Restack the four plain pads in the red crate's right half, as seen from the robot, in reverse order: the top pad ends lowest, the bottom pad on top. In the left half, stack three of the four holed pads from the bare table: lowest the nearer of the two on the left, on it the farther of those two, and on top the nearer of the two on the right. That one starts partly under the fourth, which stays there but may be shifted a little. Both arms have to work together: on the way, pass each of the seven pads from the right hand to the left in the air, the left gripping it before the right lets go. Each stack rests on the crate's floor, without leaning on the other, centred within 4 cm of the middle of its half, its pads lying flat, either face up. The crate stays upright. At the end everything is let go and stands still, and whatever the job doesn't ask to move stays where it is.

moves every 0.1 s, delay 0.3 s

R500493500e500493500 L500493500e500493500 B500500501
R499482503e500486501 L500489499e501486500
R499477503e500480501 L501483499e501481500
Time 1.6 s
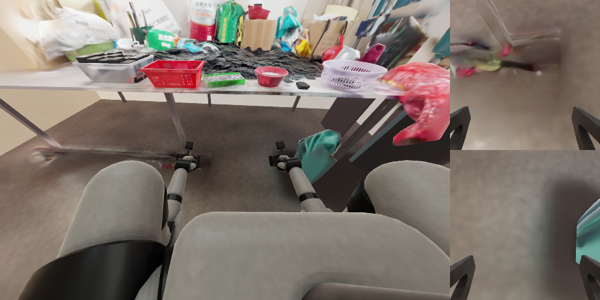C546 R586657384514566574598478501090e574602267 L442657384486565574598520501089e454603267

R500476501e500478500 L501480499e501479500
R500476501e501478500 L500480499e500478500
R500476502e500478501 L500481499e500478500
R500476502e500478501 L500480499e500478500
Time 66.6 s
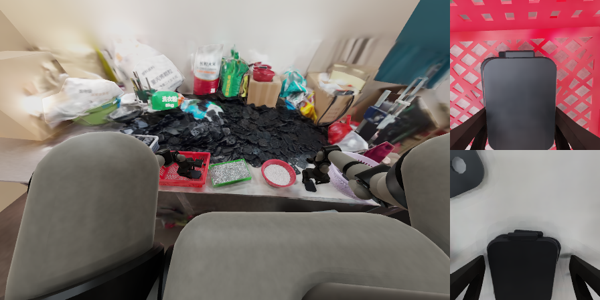C546 R622669342501600499599499490072e594570285 L447666355526596497491500400054e425572278

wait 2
R500499500
R500498500
R500498499
R501499498
hold
R501500498
R501500498
hold
R500499499500500500473 L500500500500500500514
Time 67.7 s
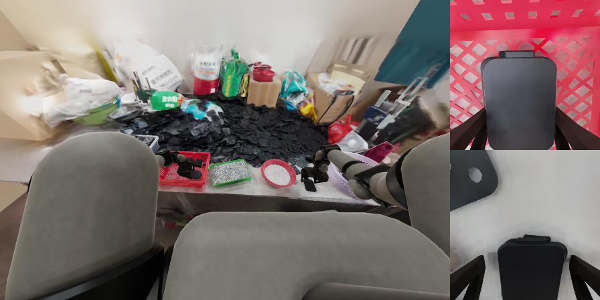C546 R621668344500600500600500491072e594570285 L447666355526596497491500400054e425572278

R500499499500500500473 L500500500500500500510
R503499499500500500486 L500500499500500500507
R502500499500500500492
R499499501500500500492
R499500500500500500492
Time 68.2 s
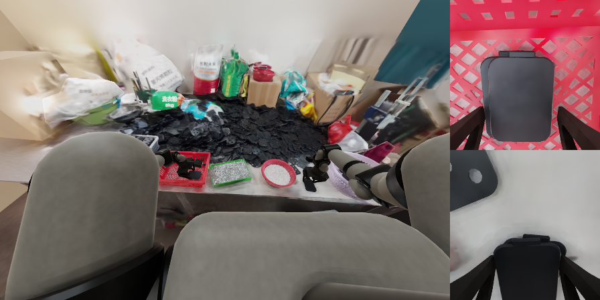C546 R621668344500600500600501490054e595570285 L447666355527596498491500400063e425572278

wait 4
R500497500 L501497500
R500494500 L500495500
R501483499 L500489501
R503473499 L499483500
R494459500505495503490 L498467500
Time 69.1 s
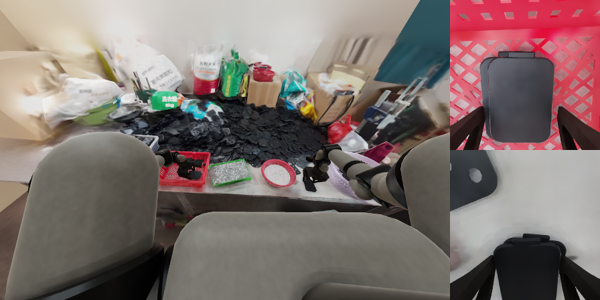C546 R621667344499600501599501490054e596569284 L448666355527596498491500400063e424571277

R485450501510490507490 L498454500499500499500
R475454497513485512490 L497442503500499496500
R472461496515484513490 L496438501500498494500
R462468497517482516490 L507442499499498487500
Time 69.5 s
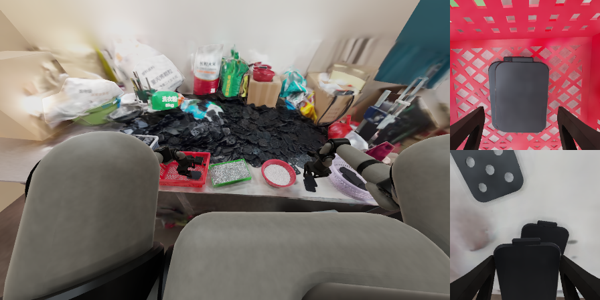C546 R613652347491599509600509499054e605566275 L449655355529596498491501400063e420566275

R455471499517481517490 L518446499498498480500
R453476499517482516490 L530462500499498475500
R451478500517482516490 L538477499499499474500
R446480500517481517490 L544490496498500473505
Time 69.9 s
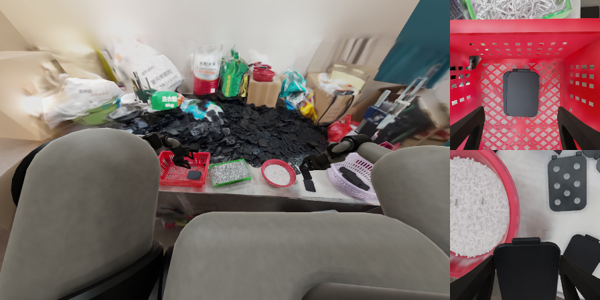C546 R598637348466590527592527527054e616557261 L454633354547588497495500400063e415557272

R447481501517481516490 L546492496498500472505
R446481502518481516490 L548493496498500471505
R445482503518481516490 L545489499499499472500
R444481504518481517490 L546489499499500472500
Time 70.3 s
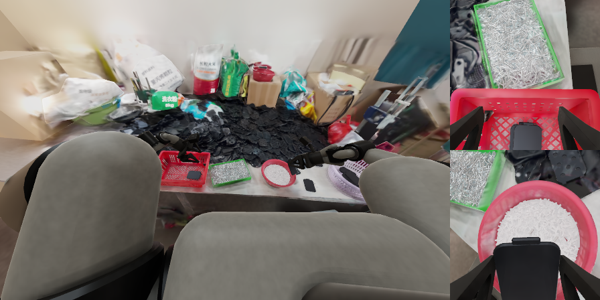C546 R577628349438570536574536557054e619554256 L470625354576565498496501400067e415561271

R440479504519481519490 L546490498498500472500
R442479505519481519490 L546489499498499471505
R443480505518482518490 L547488498499500471505
R442480504518482518490 L545488498500500472505
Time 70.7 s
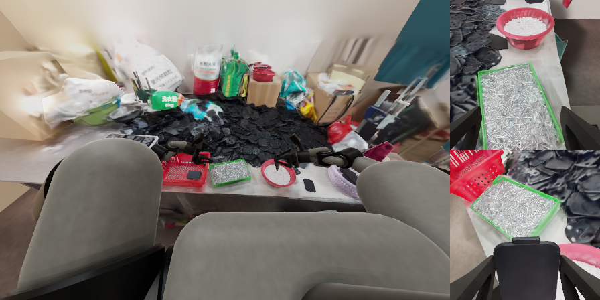C546 R555619351415543531546530584054e615563256 L487621354595531498498501400069e423574272

R441475506520481518490 L544488499500499473500e541536500
R450476507517484515490 L536489500499499477500
R457479506514486513490 L529491500499500481500
R471485504510491509490 L519493500500500487500
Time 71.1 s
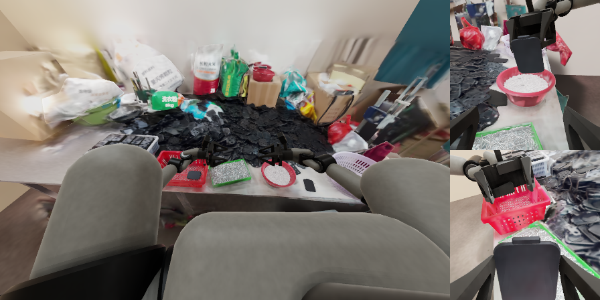C546 R533613352402515515517515597054e605580260 L505617354600494499499501400074e435588272

R481491503507494506490 L511493501501500492500
R490496500503497503490 L504495501501500496500
R497498501 L500497501
L499498501
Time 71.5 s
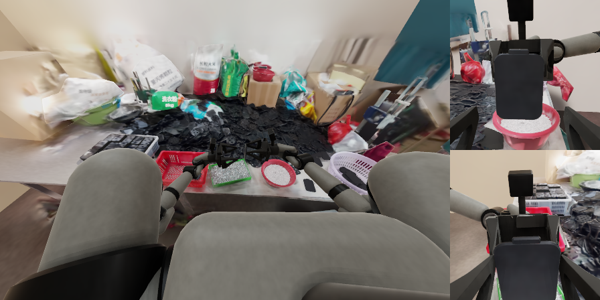C546 R521607353400500502502501600054e595588266 L514615353597475499498500400075e444595273

hold
L499498500
hold
hold
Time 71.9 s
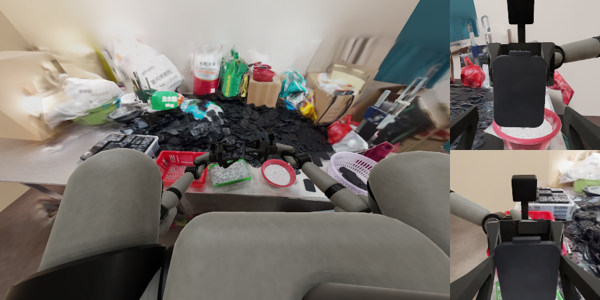C546 R520608354400499502502501600054e594589267 L514614353597474499499500400075e446595273

hold
L509499500
L516499500
L519499501
L512500500
L511501499
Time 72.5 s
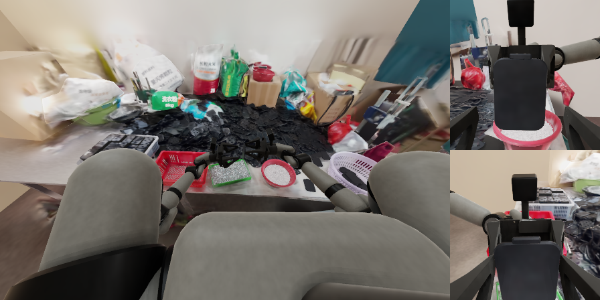C546 R520608354400499502502501600054e594589267 L515613354596473499499501400075e446595273

L510501500
L512501499
L511501499
L511500499
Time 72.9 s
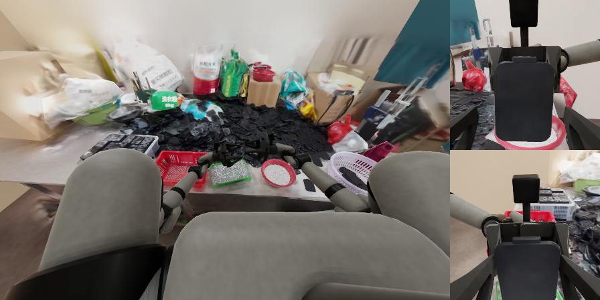C546 R520608354400499502502501600054e594589267 L519613354596472500500500400075e448596274

L511500499
L510500499
L506500500500500501471
L504500499500500501471
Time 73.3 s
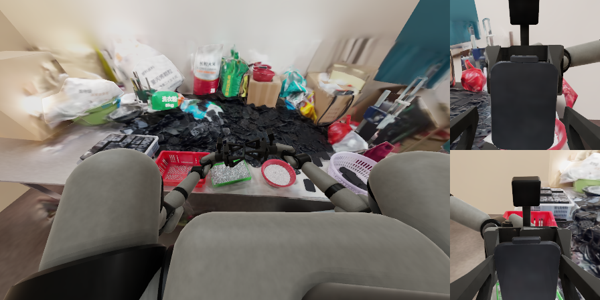C546 R520608354400499502502501600054e594588267 L522614354596472500500500400075e450596274

L503500499500500501483
L503501499500500501492
L503501500500500501492
L502501500500500501492
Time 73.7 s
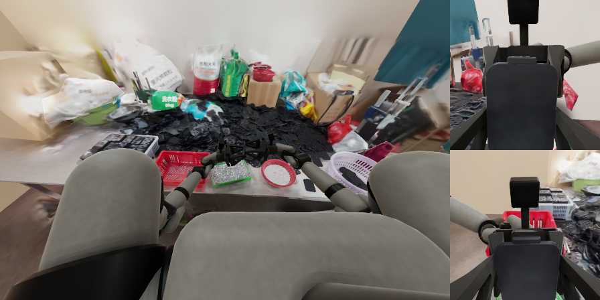C546 R520608354400499502502501600054e594588267 L523614354596472500500500400054e450596274

L502501499
L502500499
hold
L502501500
L502501500
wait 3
R499499500500500500514
R499499500500499500510
R499499500500499500507
hold
hold
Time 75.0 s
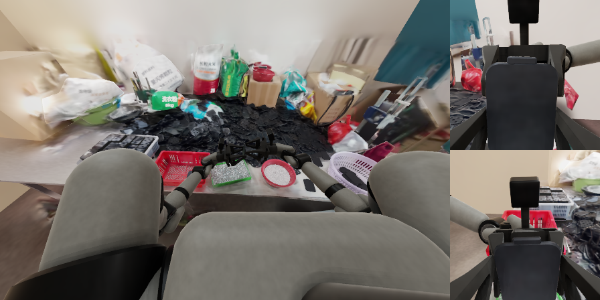C546 R520608354400499501501501600060e594588267 L523614354596473500500500400054e450596274

hold
R507500501 L497499499
R512499501 L494500500
R528503499497503498509 L486500500500500501490
R542505500495506496509 L479500500
R552513499488513490506 L468503500500500507490
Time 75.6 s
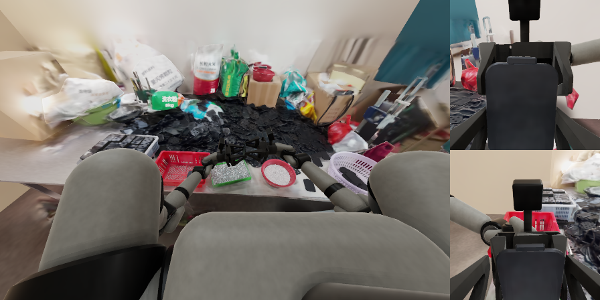C546 R520607353400499499499501600064e596587266 L524614354596473500500500400054e449596274

R549519495482517486500 L462504502500500511490
R550522493481518484500 L457506504500500517490
R552521494481519484500 L458508504501500521490
R551521494481519484500 L460509502501500523490
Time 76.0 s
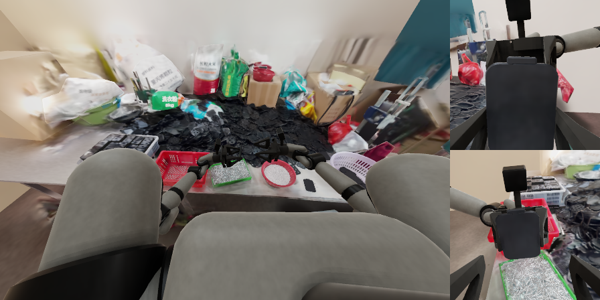C546 R537610353402511514515514598072e604580261 L515616353598481498498500400054e443593273

R550521493480518484500 L461509502501500522490
R550521493480518484500 L461510501501500522490
R550519494481519484500e512468495 L462511500500500523490
R550519494481519484500e508473498 L462510500500500523490
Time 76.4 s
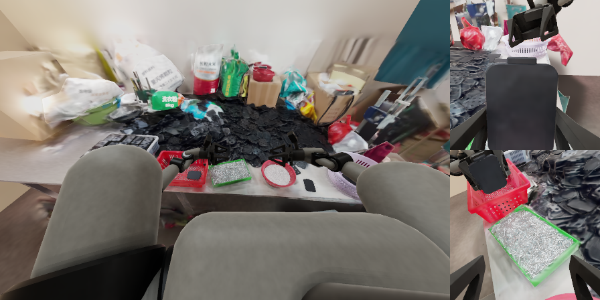C546 R557619352413538532545532584072e615566254 L498619355599510498498501400054e430584272

R549520493481518484500 L461509501501501522490
R549520492481518484500 L461509501501501522490
R549517495482519485500 L462509501501500522490
R549516497482519484500 L463508501501500522490
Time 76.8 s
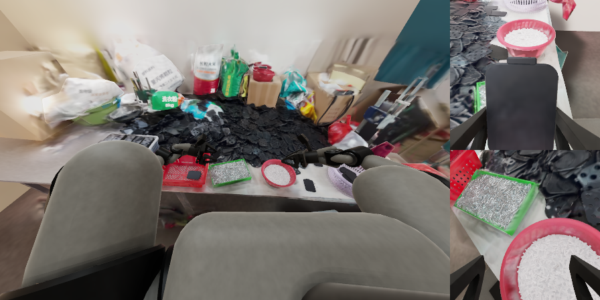C546 R576627349434565537571538559072e619556254 L484624354591540498497501400054e421573272

R546517498483519485500 L461508501501500523490
R540522498483519486500 L462508501501501522490
R541525499483519486500 L462507501501501522490
R538529499483518486500 L466506501500500520490
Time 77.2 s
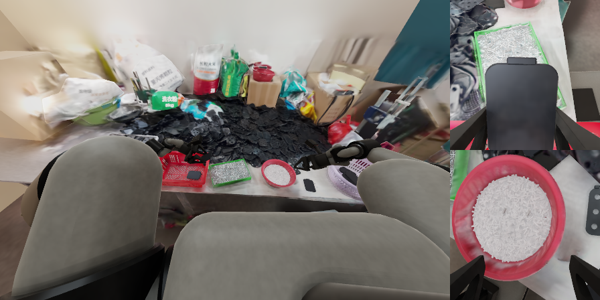C546 R597636346462587530591530527072e617556258 L469629354574567497496501400054e416564272

R535530500484518486500 L470505501501500517490
R526529501486515489500 L476504502501500513490
R518526501488512491500 L480503501500500511490
R510517503492508494500 L487502500500500508490
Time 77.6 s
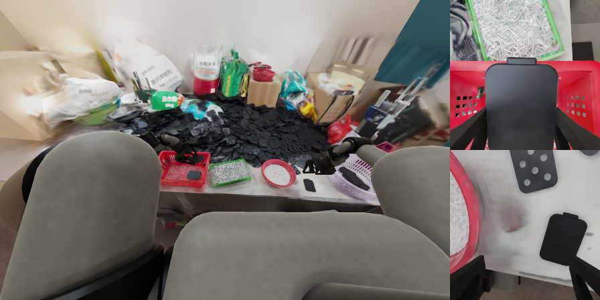C546 R616648343489599513599512495072e610565268 L456632355553585497494500400054e414558272

R505509503496505496500 L492500500500500505490
R501503502 L496500499
Re498494506 L498499499
Re499494504
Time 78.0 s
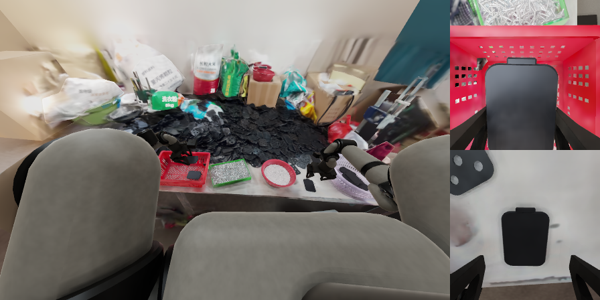C546 R622657342500600500598500481072e602568278 L450633355543590498494500400054e414555272

hold
R502498501
R502498501
hold
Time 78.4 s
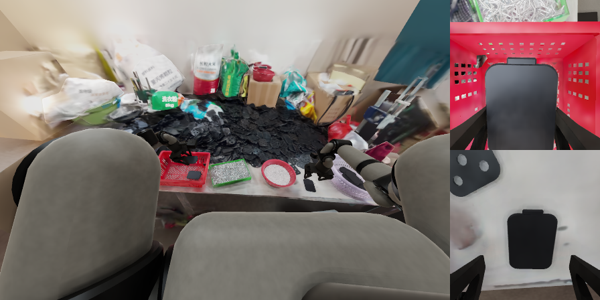C546 R620658343500600499598500483072e601568280 L450633355542591498494500400054e414555272

hold
hold
R500502500 L500506500500500502490
R500504500 L500513500500500504490
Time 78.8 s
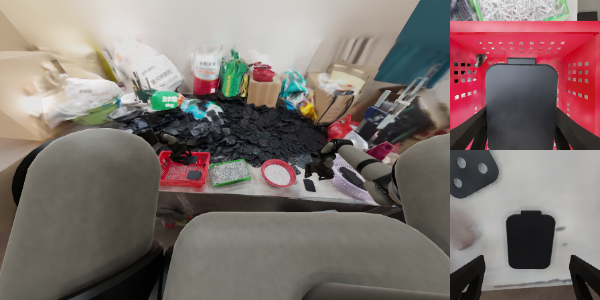C546 R621657343500600500598500482072e601567281 L450633355542591498494500400054e414555272

R501509500 L500528500501500507490
R501513500 L502540501501499509490
R498519501500501501500 L503553499500499508490
R497523501e481501518 L503560497499500506490
R496519502 L504550497
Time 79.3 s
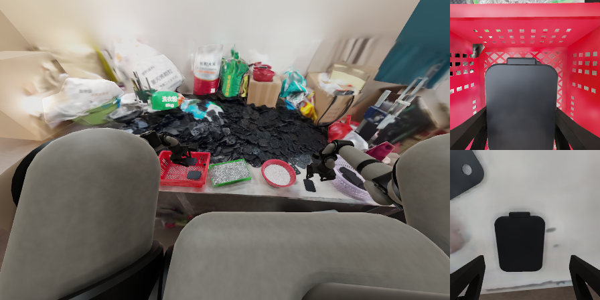C546 R624660342501600500598499480072e599568282 L448641356532595500494502400054e416559273

R494512505 L508537497
R494508505 L506521500
R494505506 L504513501
R496505502 L502507503
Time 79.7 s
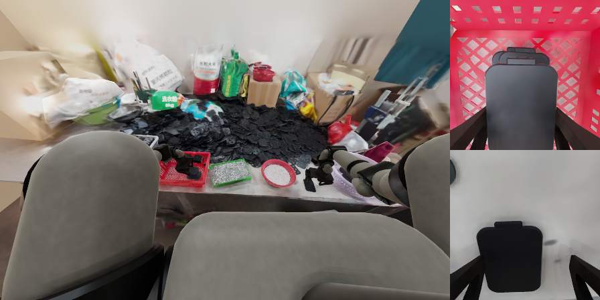C546 R625668341502600498598498479072e594568287 L448661354525597498494499400054e422568276

R496504501 L501504503
R496502501 L503503501
R496502500 L502502500
R496502500
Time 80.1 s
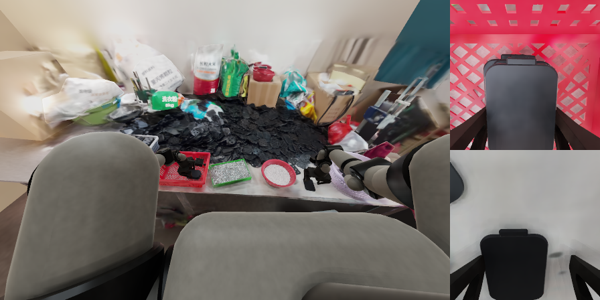C546 R624668343502600500598498480072e591568289 L448665354526597498494499400054e424571277

R498501501
R498501500
R497501500
R497501500
hold
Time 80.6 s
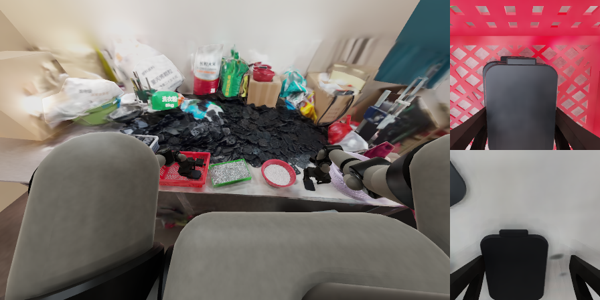C546 R624668343501600500598499480072e591568289 L448665354526597498494499400054e424571277

hold
hold
hold
R499499499
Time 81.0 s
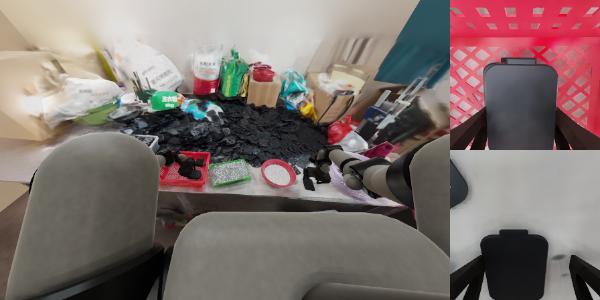C546 R624669344501600500598499479072e591568289 L449665354526596498494500400054e424571277

R500497499
R499497498
R498497499
R498500499
R502502498
R504502499
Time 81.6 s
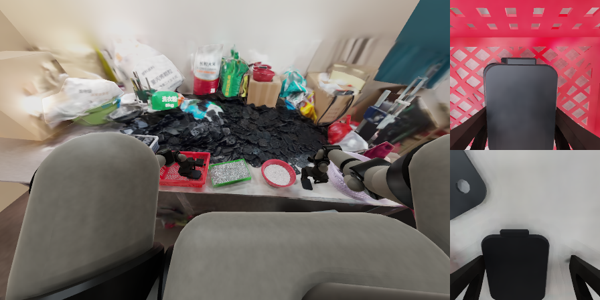C546 R620669345499600502598502480072e591568289 L449665354526596498494500400054e424571277

R505502496
R504502496
R504501496
R504501496
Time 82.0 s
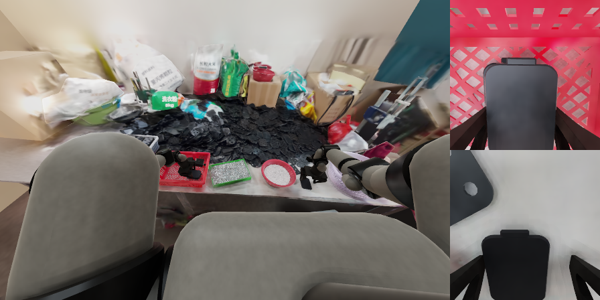C546 R620669345500600501598501480072e591568290 L449665354526596498494500400054e424571277

R504501496
R504501496
R504501496
R504501497
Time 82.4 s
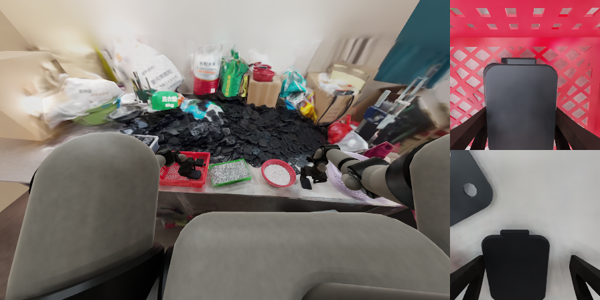C546 R620669345500600501598501479072e590568290 L449665354526596498494500400054e424571277

R503501497
R504501496
R504501496
R504501496
R504500496
R503498496
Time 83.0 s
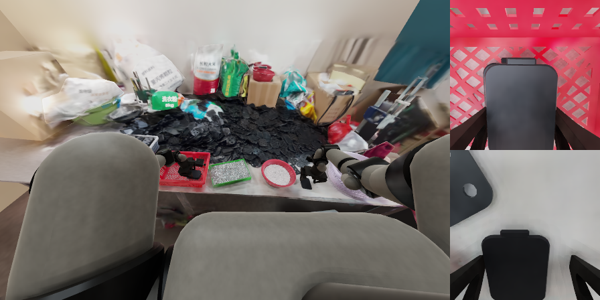C546 R620669345500600501598501480072e590568290 L449665354526596498494500400054e424571277

R503494496
R502490497
R501490499499501499509
R504489501500501498509
R503492502500500499509
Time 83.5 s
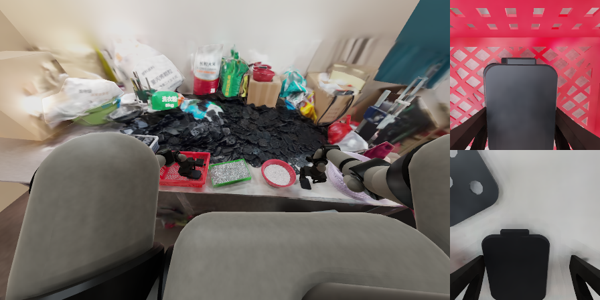C546 R617669345498600501598502480072e592568289 L449665354526596498494500400054e424571277

R502495501500500499505
R503495502
R503495501
R504495501
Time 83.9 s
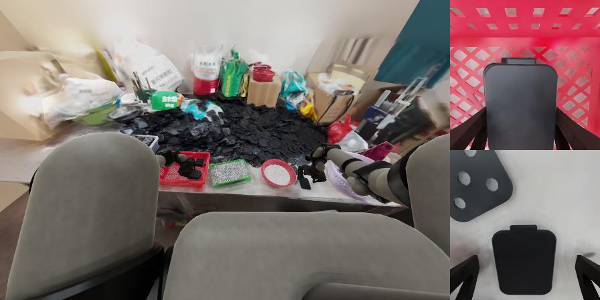C546 R617667345499600501598502479084e593569287 L449665354526596498494500400054e424571277

R504496501
R504495501
R504494502
R504496500
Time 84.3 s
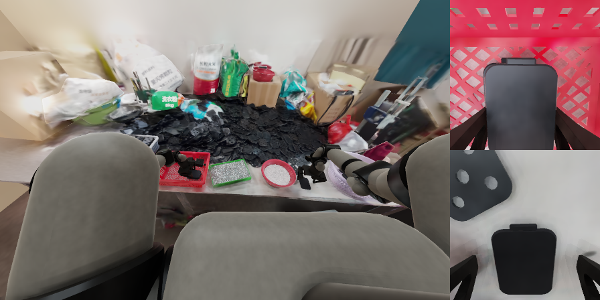C546 R617667345499600501598502479085e593569287 L449665354526596498494500400054e424571277

R503497501
R501498501
hold
R498502501
R497505501
